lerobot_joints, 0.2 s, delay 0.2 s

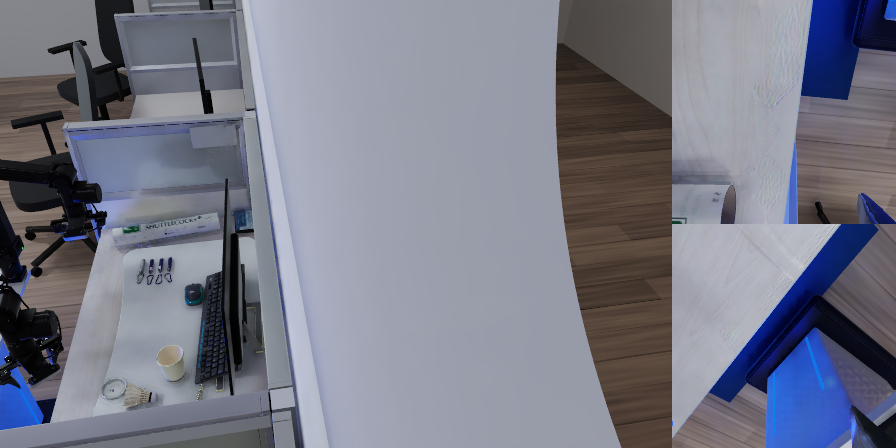R joints 5 85 74 -77 -1 56, 257 -274 150, -2 0 -100, -78 -62 2, 86. L joints -1 86 78 -78 0 80, 272 292 154, 0 -1 -100, -99 -13 0, 87. Camera 874 -1278 1305, 13 79 -60, 99 -16 0
{"right_j1.pos": 4.7, "right_j2.pos": 85.3, "right_j3.pos": 74.1, "right_j4.pos": -77.5, "right_j5.pos": -0.6, "right_j6.pos": 56.5, "right_grip.pos": 99, "left_j1.pos": -1.3, "left_j2.pos": 86.1, "left_j3.pos": 77.9, "left_j4.pos": -78.2, "left_j5.pos": -0.3, "left_j6.pos": 80.0, "left_grip.pos": 99}

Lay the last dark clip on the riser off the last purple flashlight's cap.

{"right_j1.pos": 4.7, "right_j2.pos": 85.3, "right_j3.pos": 74.1, "right_j4.pos": -77.5, "right_j5.pos": -0.6, "right_j6.pos": 56.5, "right_grip.pos": 100, "left_j1.pos": -1.1, "left_j2.pos": 86.5, "left_j3.pos": 77.9, "left_j4.pos": -78.7, "left_j5.pos": -0.6, "left_j6.pos": 79.8, "left_grip.pos": 100}
